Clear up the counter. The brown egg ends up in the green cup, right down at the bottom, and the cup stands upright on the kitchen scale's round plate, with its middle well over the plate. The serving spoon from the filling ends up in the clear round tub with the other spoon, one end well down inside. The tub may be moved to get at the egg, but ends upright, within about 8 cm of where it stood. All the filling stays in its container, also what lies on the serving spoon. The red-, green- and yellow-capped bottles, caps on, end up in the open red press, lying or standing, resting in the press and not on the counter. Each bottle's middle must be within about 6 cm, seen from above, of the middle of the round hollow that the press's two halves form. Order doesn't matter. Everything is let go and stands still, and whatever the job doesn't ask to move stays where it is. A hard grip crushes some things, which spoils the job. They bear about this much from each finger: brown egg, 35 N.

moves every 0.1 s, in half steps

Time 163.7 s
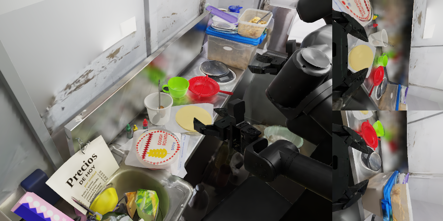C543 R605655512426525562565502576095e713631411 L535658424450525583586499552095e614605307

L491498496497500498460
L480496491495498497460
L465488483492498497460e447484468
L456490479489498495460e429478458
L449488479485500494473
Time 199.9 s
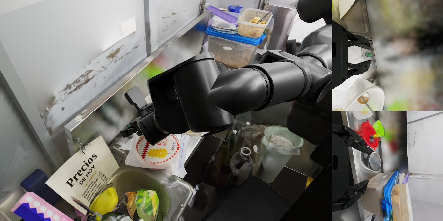C543 R605655512426525562565502576095e713631411 L462674415446570547566500575042e517563330

L500500500500500500494
L500500500500500500488
L500500500500500500488
L500500500500500500488
L500500500500500500488
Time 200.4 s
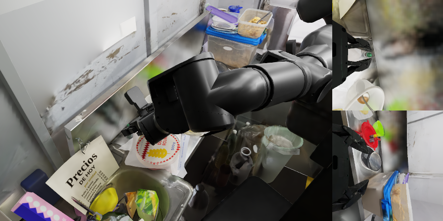C543 R605655512426525562565502576095e713631411 L462674415446570547566500575026e517563330

L500500500500500500488
L500500500500500500488
L500500500500500500489
L500500500500500500489
L500500500500500500494
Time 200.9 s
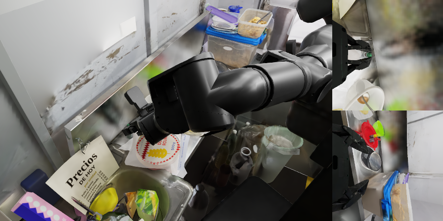C543 R605655512426525562565502576095e713631411 L462674415446570547566500575020e518563330

L500500500500500500494
L505480496500500500494
L510462492500500500504
L518434495
L527418497
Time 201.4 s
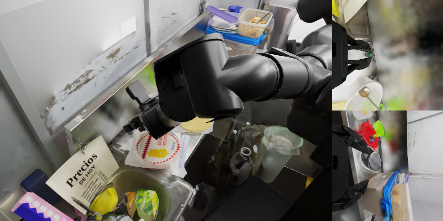C543 R605655512426525562565502576095e713631411 L465665413446571546566500575020e520554330

L540406516502504501500
L551402532
L561406549500506500500
L561406559501508503500
L555426557501506503500
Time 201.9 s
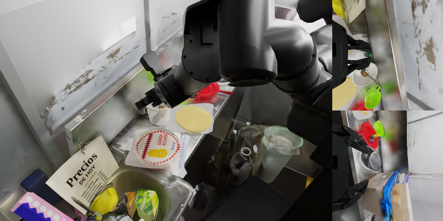C543 R605655512426525562565502576095e713631411 L478643422448571548568501573020e529537331

L551444552502506501500
L552462551
L551468550
L557482551503506499500
L559490552500506500500
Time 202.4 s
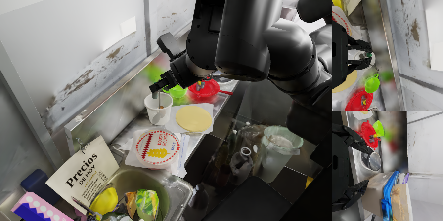C543 R605655512426525562565502576095e713631411 L490635434449570549570501571020e528537333

L559498552500504500500
L561502556501506498500
L561510552502506497500
L561514552e451554536
L562520550499504497500e449552550
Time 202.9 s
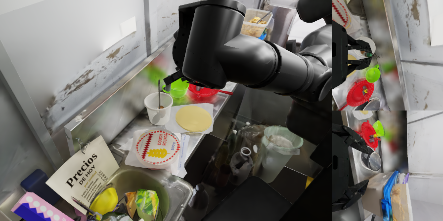C543 R605655512426525562565502576095e713631411 L503636447449570551572501570020e518546342

L562522550499506497500
L561524549499506497500
L562528548
L561530545498504499500
L563530546498506499500e482514600
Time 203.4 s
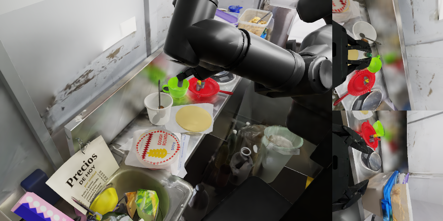C543 R605655512426525562565502576095e713631411 L517641459451570553573501568020e511549364

L563530546498506499500e487520596
L559526548
L559526548498506499500
L558526547
L556524546
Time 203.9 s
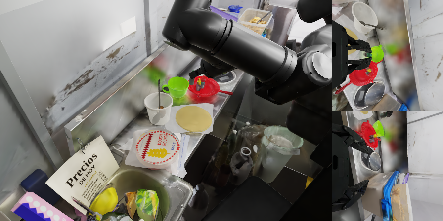C543 R605655512426525562565502576095e713631411 L530646471452570554575501566020e511553387

L558524547499504497500
L559524548
L555522547500504500500
L537514528
L530514523
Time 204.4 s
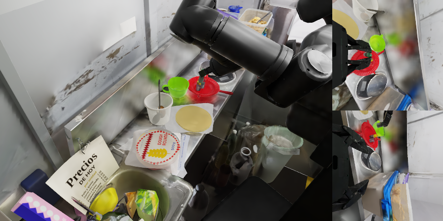C543 R605655512426525562565502576095e713631411 L542651481454570555577501563020e516557404

L530514528
L536516529
L520510516500502500500
L512516508e515500520
L508520506e514502519
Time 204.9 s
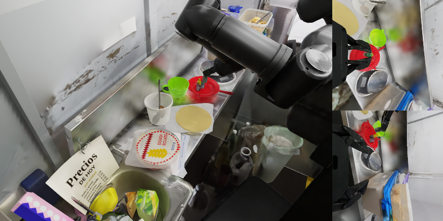C543 R605655512426525562565502576095e713631411 L547654485455570555578500563020e520560412

L505520503
L505518503
L505518503
L503518502
L503516502
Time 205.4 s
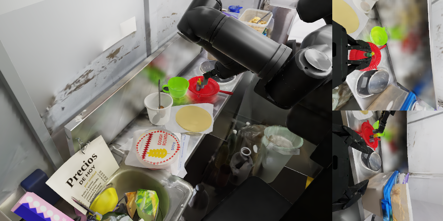C543 R605655512426525562565502576095e713631411 L548658487455570555578501563020e522562415

L503514502
L502508501
L500504500
hold
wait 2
L500522500
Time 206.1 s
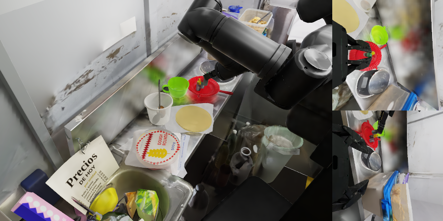C543 R605655512426525562565502576095e713631411 L549660487455570555578501563020e522564416

L500538500
L499536497
L501528498
L500526500e494528498
L501526498e492528497
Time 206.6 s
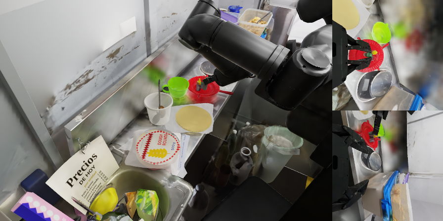C543 R605655512426525562565502576095e713631411 L549667487455570556578501563020e523570419

L499522497
L500516500
L500516500
L500516500
L501516498
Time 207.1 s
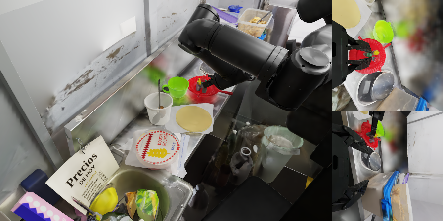C543 R605655512426525562565502576095e713631411 L549671487455570555578501563020e523574419

L500510500e493514493
L500506500e491510492
L499504497
L501502496
L501504496
L501504496
L499502497
hold
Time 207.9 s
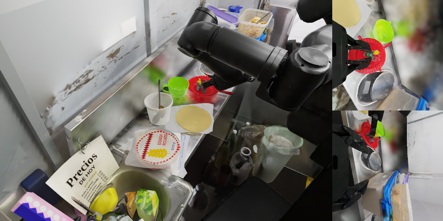C543 R605655512426525562565502576095e713631411 L548672488455570556578501563020e522576418

L499502497
L499502497
hold
L501502498498500499516
L501502498498500499516
L500500500501502498513
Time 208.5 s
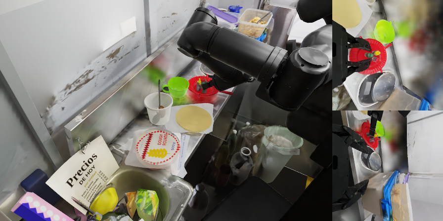C543 R605655512426525562565502576095e713631411 L549673487455571555578501563032e522576418

L499496504503502499505
hold
L501496503
L501498503
hold
L511472488
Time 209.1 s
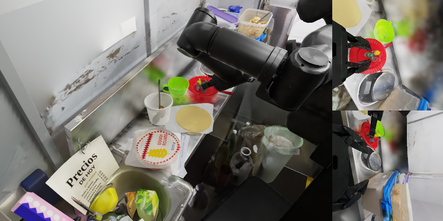C543 R605655512426525562565502576095e713631411 L549672486455570555578501562034e521575417

L521444473
L500440461502504504500
L470448455503508509500
L445468450501508513500
L440476454501508513500
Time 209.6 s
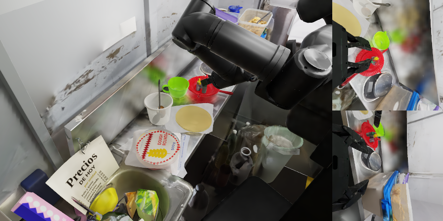C543 R605655512426525562565502576095e713631411 L544660477454566560581504558034e517565410

L436482456501508513500
L437482457503508514500e484458453
L436482456503506514500e488460450
L437482454501506513500
L436482456501508513500
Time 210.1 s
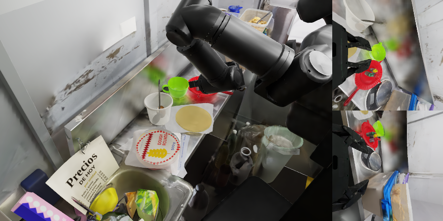C543 R605655512426525562565502576095e713631411 L530655467453559565585512551034e513556396

L436480456501508513500
L434480455501506513500
L436480456503506514500
L435482453503506514500
L435484453501506513500e499474417
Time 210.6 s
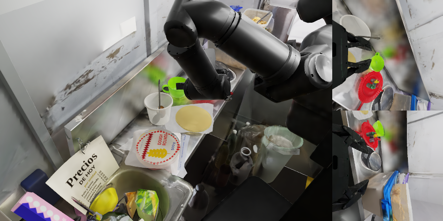C543 R605655512426525562565502576095e713631411 L515650457452552571587520544034e512548380

L437482457502506511500e503476422
L445482467503504509500
L454486471502502508500
L474492482
L479494485499502504500
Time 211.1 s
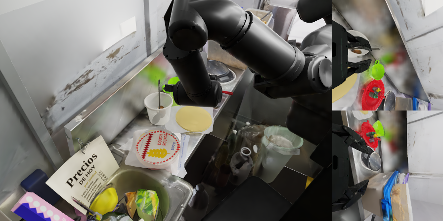C543 R605655512426525562565502576095e713631411 L505647450452548573588526541034e513544369

L482494488
L477494487501502503500
L484494489502502504500
L484496489
L485498490501500503500
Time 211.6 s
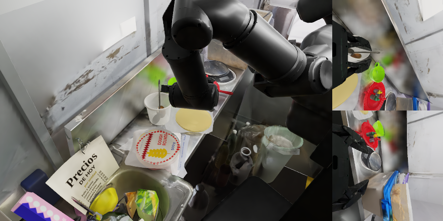C543 R605655512426525562565502576095e713631411 L502645448452546575588528539034e514542366

L487496491
L487496491501502503500
L492498494
L495500497
hold
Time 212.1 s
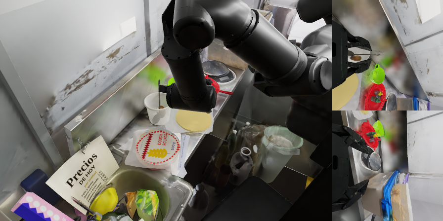C543 R605655512426525562565502576095e713631411 L500645447452545576588529538034e514542366

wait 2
L498504503499494504494
L494508508499488509494
L497516522499484512492
L492520529499480516494
L501516523499490509500
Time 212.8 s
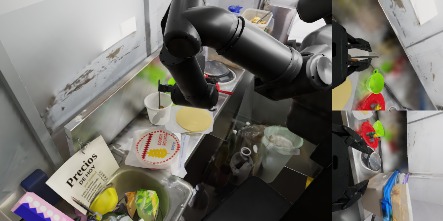C543 R605655512426525562565502576095e713631411 L496646450438539568578538549026e510549371

L504516519
L490514515499498502500
L487512515
L491510513e494514501
L492508512e495512497
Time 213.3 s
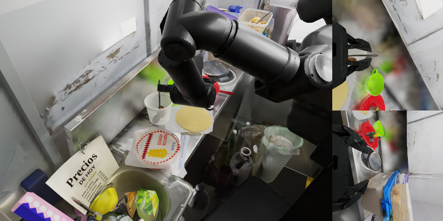C543 R605655512426525562565502576095e713631411 L494649454437539567577539550025e509553374

L490506510500498500500
L492508512
L492508512
L495506507
hold
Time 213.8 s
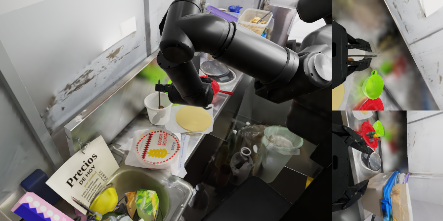C543 R605655512426525562565502576095e713631411 L492650456436539566577539551025e508554375

hold
hold
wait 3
R500500500500500500460 L502500501499498502475
R500500500500500500460 L502500501499498502475
R500500500500500500460 L502500501500500500483
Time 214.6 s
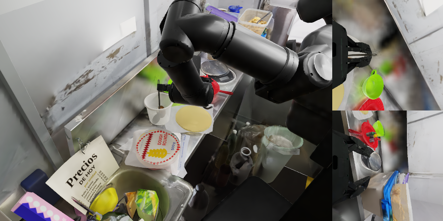C543 R605655512426525562565502576067e713631411 L492650456436539566576540551008e508555376

R500500500500500500460 L501500498500500500493
R500500500500500500474 L499500497500500500493
R500500500500500500485 L498500499500500500493
R500500500500500500494
hold
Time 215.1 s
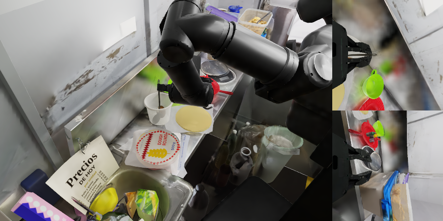C543 R605655512426525562565502576035e713631411 L493650456436539566577540551008e509554375

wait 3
L503484499
L506468499
R486500493501494498500e529494542 L513444499
R473500486502488497500e537496562 L516428501
R475502487502488497500 L512448504
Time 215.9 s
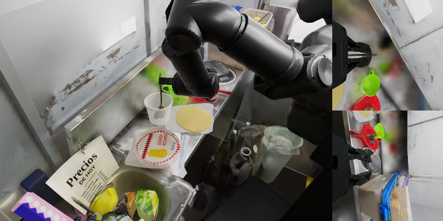C543 R602655511424525559561500579035e717630418 L495640455436539566577539551008e512545371

R473502486502488497500 L514448505e517466473
R464504482503486495500 L520442499e524456465
R456500479503482495500e507510553 L525420505
R469498486502488497500e508506542 L517444504
R469498488504488498500 L516444501
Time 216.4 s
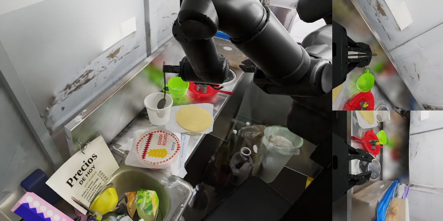C543 R594655507418527551552497585035e718632427 L499627455436539566577539551008e519534364

R462502481502484497500 L521438495
R456502479503482495500 L527422499499502502493
R469498488504488498500 L517444500
R459498482505482496500 L507470476489510495493e558462426
R443502473505476493500 L501494445476516486493e590454397
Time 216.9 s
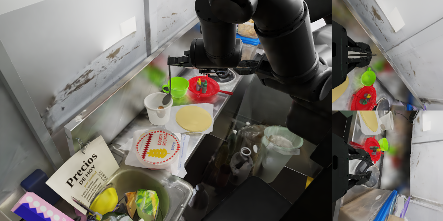C543 R584656502413529539539493592035e716635436 L504619451442549565582539543008e532523354

R431498470507472493500 L488494436474514485493
R430496471507472493500 L484506438473514486493
R430496471507472493500 L482522441472514488493
R430494471506472495500 L484532443473514486493e533488484
R430494471506472495500 L486538442471514485493e515494496
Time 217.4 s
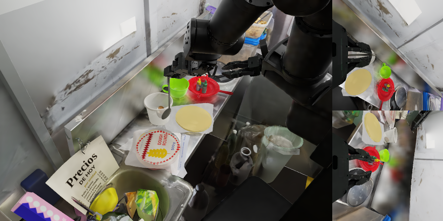C543 R568657493408534518515488598035e706640454 L503626436462572557592533520008e547515343

R430494471507472493500 L485542444470514484493
R429494473509472494500 L487544448470516484493
R429494473508472496500 L489550446468516483493
R432498472507472493500 L492554448468514483493
R432496472507472493500 L491556453469516486493
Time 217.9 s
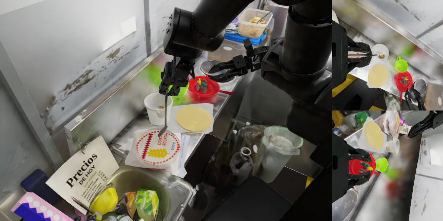C543 R551658485409540496488483598035e691642470 L501638423482590539598520499008e544515350

R429492473506472495500 L495560458468518483493
R429494473506472495500 L495562458468516483493
R429494473506472495500 L494566462470516484493e444526556
R427494472507472493500 L497568466473516483493e441534557
R433492473508476496500 L499564480482510488493
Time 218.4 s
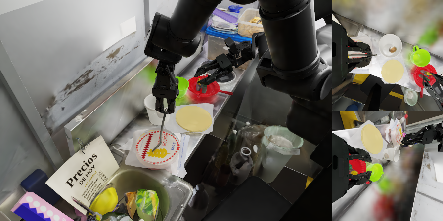C543 R535658477415547476464480591035e673639482 L500654413500599517598503482008e533519363

R443492477507480497500 L499556487489504495493
R455496481505484496500 L503546492492502497493
R472496491502490497500 L502526497
R477496491501492498500 L503520499
R480500491501492498500 L502520501
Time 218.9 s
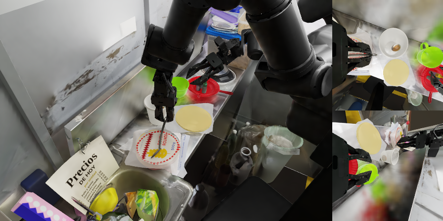C543 R526658474419550468453479586035e661636486 L500662412502599513598501481008e527524369

R478500490501490498500 L502520501
R481498492503492499500 L502516501e486514495
R483498493503494499500 L502514501e486514495
R484500491501494498500 L503514502
R485500494501494498500 L502514501
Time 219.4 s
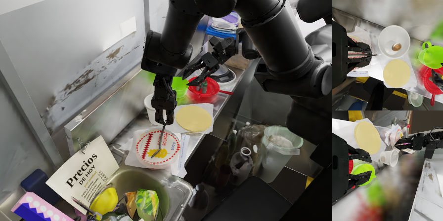C543 R522658472422551464448479583035e656634487 L500666412502599513598501481008e525527368

R486500493501494498500 L502514501
R491500496 L502508501
R495498497 L502504501
R498500499
hold
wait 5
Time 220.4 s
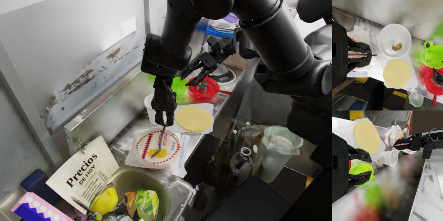C543 R521658471423551462446479581035e654633488 L500667411502599512598500481008e524528369

L501500503500502500527
L501500503500502500527
L500500500500500500522
L498500499500500500509
hold
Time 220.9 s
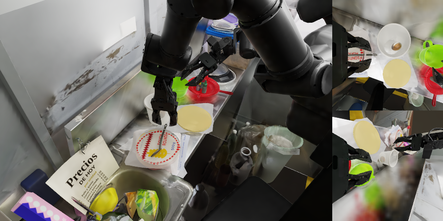C543 R521658471423551462446479581035e654633488 L501667412502599513598500480033e524528369

hold
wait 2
L501478496
L498456492
L489436498511490502500
L484430506519480504500
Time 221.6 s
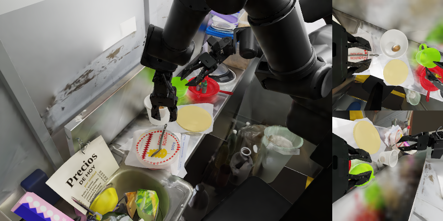C543 R521658471423551462446479581035e654633488 L500658411501599517599501484033e528524363

L481442516527474504500
L480458522529474503500
L482470522529474503500
L482472522529472503500
L482476522529472503500e509522431
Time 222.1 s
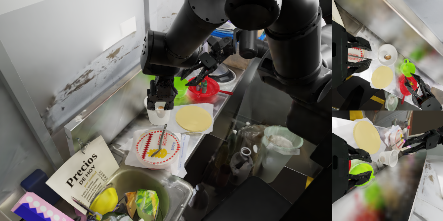C543 R521658471423551462446479581035e654633488 L494649417491591540599506509033e533524346

L481480524529472503500e507526434
L485484526530474502500
L483488525530474502500
L481494524530472502500
L481498524529472500500
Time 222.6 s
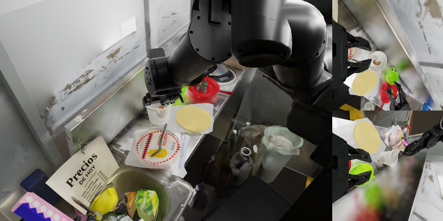C543 R521658471423551462446479581035e654633488 L489645423476577559594503534033e533532333

L484502523529474500500
L483504525528474502500
L487510523526476501500
L489510519522480500500
L493510514517482500500
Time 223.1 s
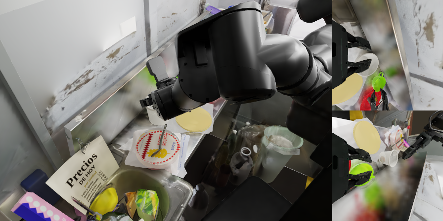C543 R521658471423551462446479581035e654633488 L483646429461562568584495553033e528544327

L497506508510490500500
L500506507508494498500
L492504509510492500500
L490508510512490501500
L492508509512488501500
